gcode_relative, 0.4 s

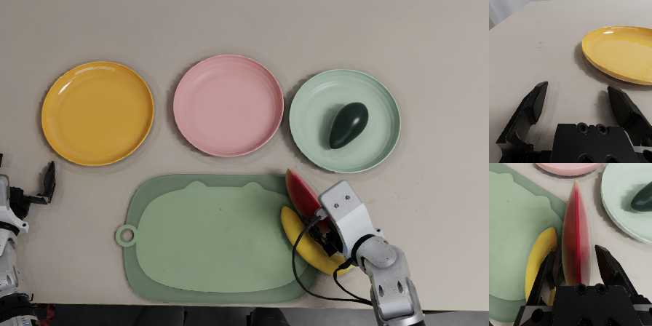R 281 -167 34, 58 49 -65, 64 -77 -1, 47. L 335 337 16, 97 -2 -25, -5 -99 -12, 82. Camera 81 -59 932, 29 2 -96, 7 -100 0

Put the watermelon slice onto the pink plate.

T1 G91 G1 X-0.1 Y0.9 Z0.1 A0.0 B0.0 C0.0 S0.0
